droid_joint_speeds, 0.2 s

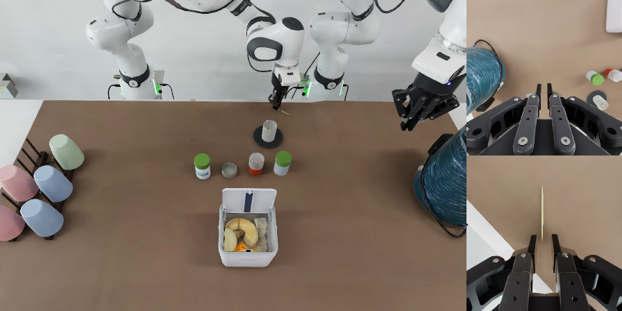R joints 42 25 32 -113 -20 133 31, 174 173 22, 0 0 -100, 82 -57 0, 18. L joints -10 5 4 -84 -1 91 5, 590 382 374, 3 1 -100, -14 -99 -1, 12. Camera 1058 -30 889, -59 3 -81, 1 100 2

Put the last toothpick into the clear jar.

[0.00, 0.01, 0.00, 0.01, 0.00, -0.01, 0.00, 0.79, 0.00, 0.01, 0.00, 0.01, 0.00, -0.01, 0.01, 0.87]
